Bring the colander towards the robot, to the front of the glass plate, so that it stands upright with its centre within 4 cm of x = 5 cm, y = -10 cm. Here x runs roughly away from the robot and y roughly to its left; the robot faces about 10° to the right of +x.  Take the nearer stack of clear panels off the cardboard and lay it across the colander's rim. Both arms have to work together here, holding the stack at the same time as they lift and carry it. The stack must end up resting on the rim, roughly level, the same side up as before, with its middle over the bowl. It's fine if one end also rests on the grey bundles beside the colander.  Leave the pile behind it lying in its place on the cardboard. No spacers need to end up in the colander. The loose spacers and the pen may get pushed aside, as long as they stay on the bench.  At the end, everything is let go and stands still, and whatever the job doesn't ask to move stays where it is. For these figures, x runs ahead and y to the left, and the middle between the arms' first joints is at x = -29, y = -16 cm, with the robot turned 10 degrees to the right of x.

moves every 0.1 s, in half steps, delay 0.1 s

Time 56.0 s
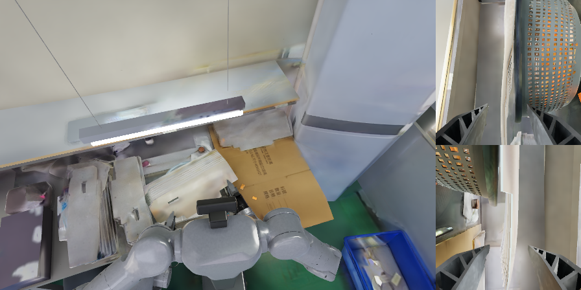C557 R503792389457491590505400493039e588759293 L440790351516496599496600505040e392730258

hold
hold
R506500491500500500505 L500498490500500500505
R510500479500500500505 L497498479500500500505
R512500474 L494498473
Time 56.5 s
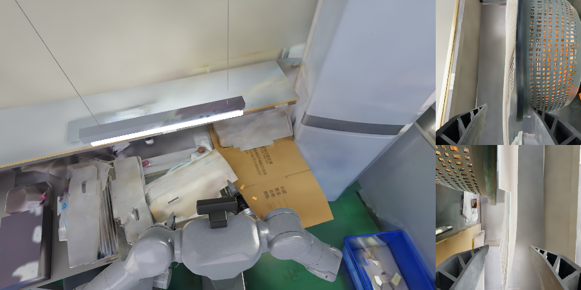C557 R504792388457491590505400493042e589758293 L440789349516495599496600506043e392730257

R515500472 L492500472
R514500474 L494502475
R512500476 L494502477
R512500478 L494500477
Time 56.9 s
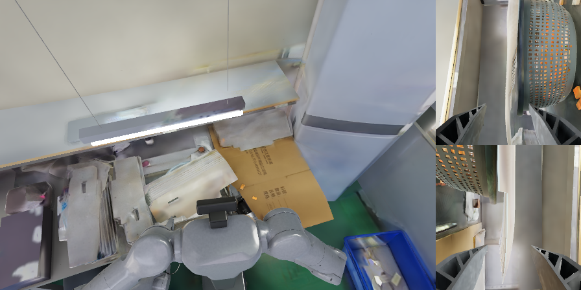C557 R506792383457491590505400493043e592756290 L440789344516495599496600506044e392727256

R512500480 L495500479
R517474468500500500507 L493474468500500500506
R524444453500500500507 L491448454500500500506
R516462466 L497466467
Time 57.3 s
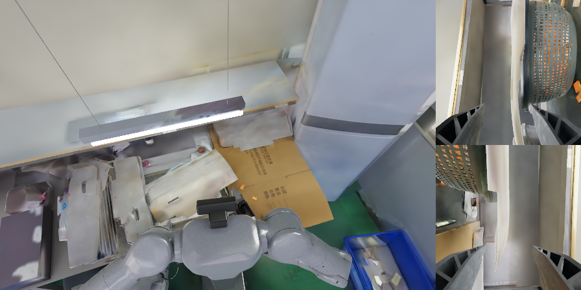C557 R509788377457491590505400492048e595752288 L438785338515494599496600507048e391724256

R504492487 L500492488
hold
hold
hold
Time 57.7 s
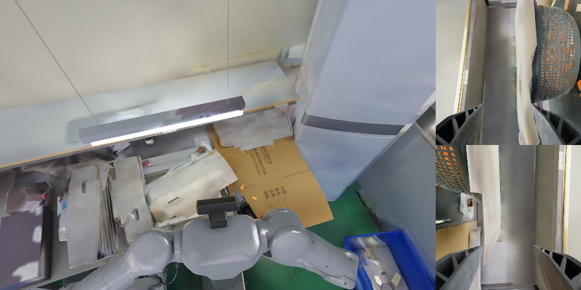C557 R511785374457491590505400493049e598748286 L438782335516495599496600506049e389719257

hold
hold
hold
hold
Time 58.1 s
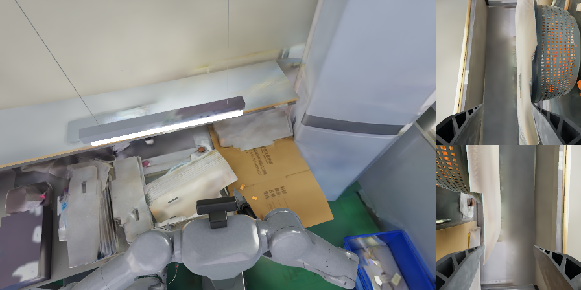C557 R511785374457491590505400493049e598748286 L438782335516495599496600506049e388719257

hold
hold
hold
hold
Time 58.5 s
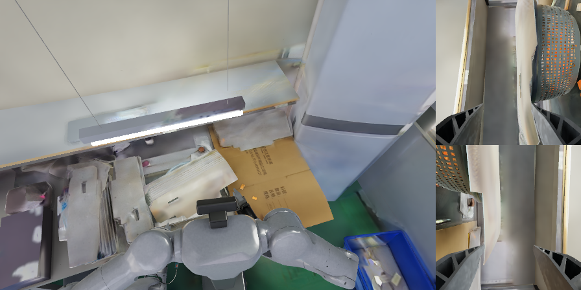C557 R511785374457491590505400493049e598748286 L438782335516495599496600506049e388719257

hold
hold
hold
hold
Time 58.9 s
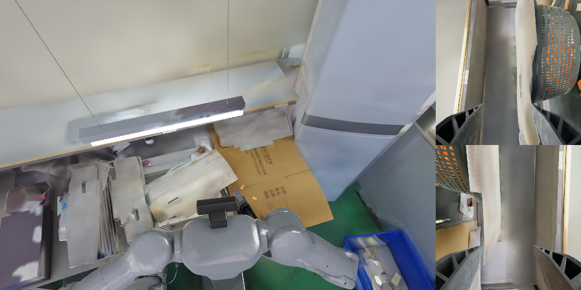C557 R511785374457491590505400493049e598748286 L438782335516495599496600506049e388719257

done
